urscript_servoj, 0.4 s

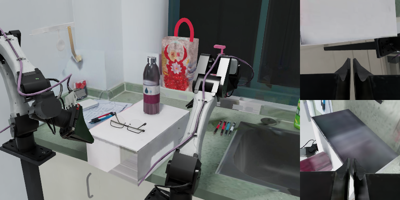R joints 2 136 121 -71 -55 -1, 434 -156 136, 2 81 -58, 9 -58 -81, 4. L joints -110 70 42 -36 -55 -102, 18 16 141, 68 -52 -52, -17 -80 58, 4. Camera -618 -555 621, 81 45 -39, 48 -87 0
servoj([0.0361, 2.3712, 2.1147, -1.2355, -0.9522, -0.0089]) # right
rq_move(242) # right
servoj([-1.9231, 1.2253, 0.7330, -0.6223, -0.9602, -1.7802]) # left
rq_move(243) # left

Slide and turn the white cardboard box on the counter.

servoj([0.0540, 2.4271, 2.1125, -1.2502, -1.0240, 0.0141]) # right
rq_move(241) # right
servoj([-1.9830, 1.2641, 0.6653, -0.5717, -1.0226, -1.8578]) # left
rq_move(244) # left
